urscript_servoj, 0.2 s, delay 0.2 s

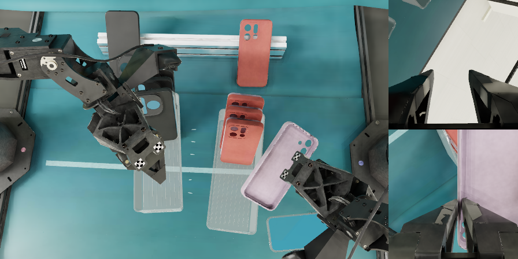R joints 36 -17 26 -31 85 -22, -61 -194 225, 46 27 -85, 36 82 45, 2. L joints 6 -7 9 -38 62 -29, -70 42 280, -50 -48 -72, -50 -52 69, 33. Camera -158 -31 790, 28 3 -96, 4 -100 -2
servoj([0.6358, -0.2971, 0.4542, -0.5452, 1.4919, -0.3878]) # right
rq_move(247) # right
servoj([0.1072, -0.1154, 0.1649, -0.6629, 1.0856, -0.5126]) # left
rq_move(132) # left

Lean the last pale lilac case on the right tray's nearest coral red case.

servoj([0.6547, -0.1088, 0.3180, -0.6717, 1.4345, -0.5183]) # right
rq_move(255) # right
servoj([0.1085, -0.1152, 0.1483, -0.6621, 1.0871, -0.5116]) # left
rq_move(128) # left
